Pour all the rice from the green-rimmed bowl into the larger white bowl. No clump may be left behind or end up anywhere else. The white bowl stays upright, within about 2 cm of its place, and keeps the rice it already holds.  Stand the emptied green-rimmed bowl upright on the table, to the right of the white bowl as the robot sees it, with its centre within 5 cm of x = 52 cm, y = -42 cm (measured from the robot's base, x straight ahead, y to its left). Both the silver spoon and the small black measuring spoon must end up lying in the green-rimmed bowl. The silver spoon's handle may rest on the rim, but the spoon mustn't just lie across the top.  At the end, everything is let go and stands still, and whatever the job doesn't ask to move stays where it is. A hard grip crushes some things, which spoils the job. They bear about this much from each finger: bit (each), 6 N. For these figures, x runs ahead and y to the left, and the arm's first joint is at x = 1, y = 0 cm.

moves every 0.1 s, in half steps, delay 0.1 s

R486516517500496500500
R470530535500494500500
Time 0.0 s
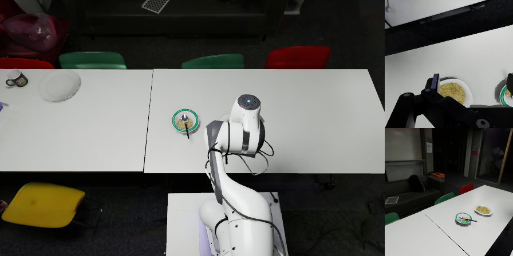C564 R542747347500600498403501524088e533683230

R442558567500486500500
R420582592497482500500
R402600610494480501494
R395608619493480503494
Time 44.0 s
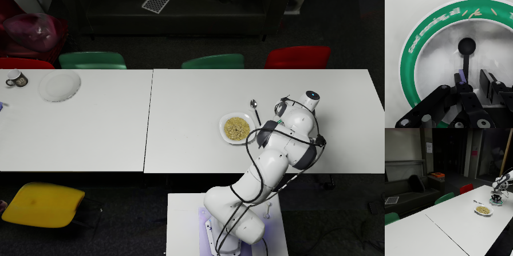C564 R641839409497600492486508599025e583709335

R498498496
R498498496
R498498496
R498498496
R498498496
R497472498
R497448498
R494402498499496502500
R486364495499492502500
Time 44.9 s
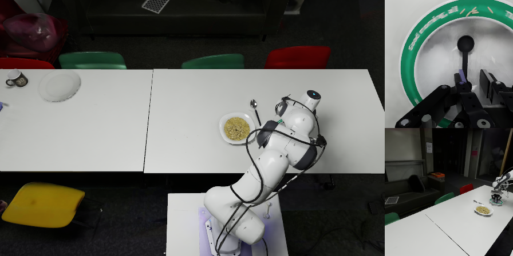C564 R642836410497600493486507599025e582708334

R466370503499470502505
R444392509500448503505
R427438512500432503509
R423476512499424502505
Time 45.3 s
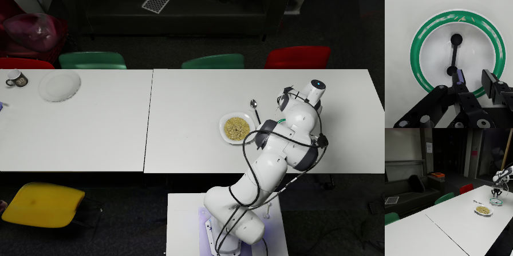C564 R638818414498600495469504595030e578700331

R429500511498422499509
R435508512500420497505
R440508519503420495508
R441506522505418496500
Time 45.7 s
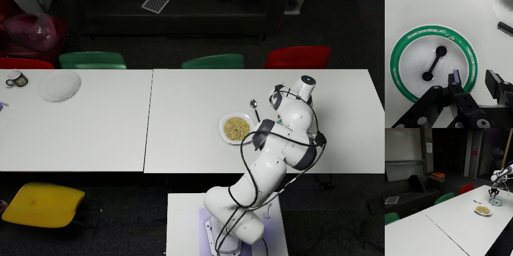C564 R627817419497600495435502576040e575697330

R441502522506418495508
R442500523506420495505
R443500521506420495509
R443500521505420496500
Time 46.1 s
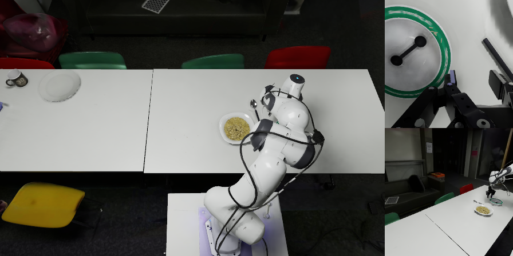C564 R616818424498600498409499542049e574696330

R445502522505420496508
R447502523506420495500
R456504520506430495507
R464504516505442496500
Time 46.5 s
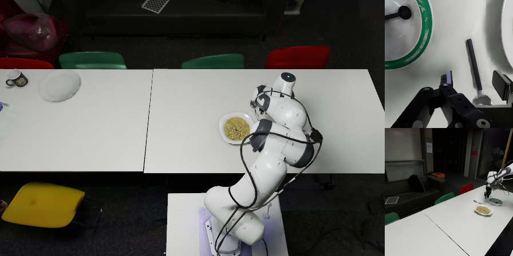C564 R606818429497600501400497503057e573695330

R481504506503462495500
R497504500502480494500
R507506497502490494500
R508504496501494496500
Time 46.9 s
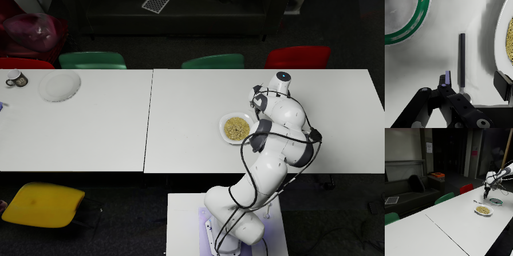C564 R602818431497600502401497484060e573695330

R508504496
R507504497
R504504498
hold
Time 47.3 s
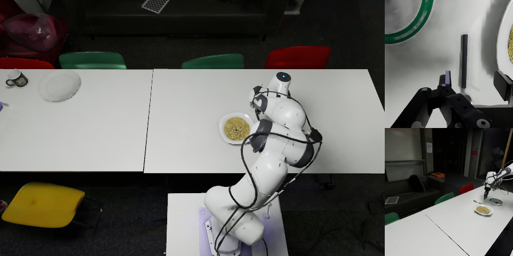C564 R603819431498600502402499482060e573695330

hold
hold
hold
hold
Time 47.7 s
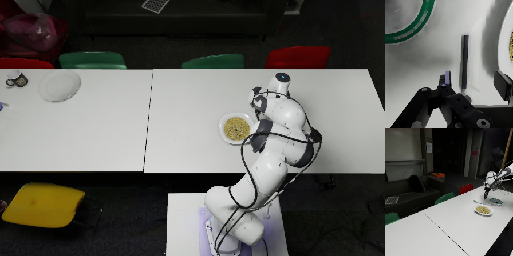C564 R603819431499600502402499481060e573695330

R501518496500502500492
R501536491500502500492
R502572484500502500481
R502600480500502500487
R504610483500504500487
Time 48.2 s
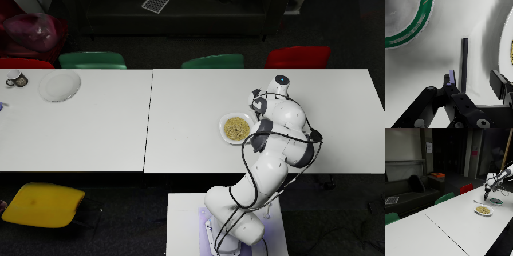C564 R602823429499600503402499481045e574696331

R507606490
R508582499
R508560506
R507538510
